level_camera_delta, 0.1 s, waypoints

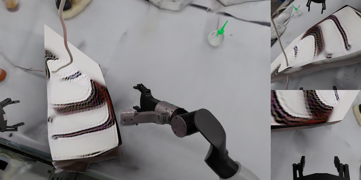R 61 750 275, -50 69 52, -3 -62 79, 70. L -345 751 209, 69 56 46, 16 50 -85, 71. Camera 875, 7 92 38, 100 -7 0

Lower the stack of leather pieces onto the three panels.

done
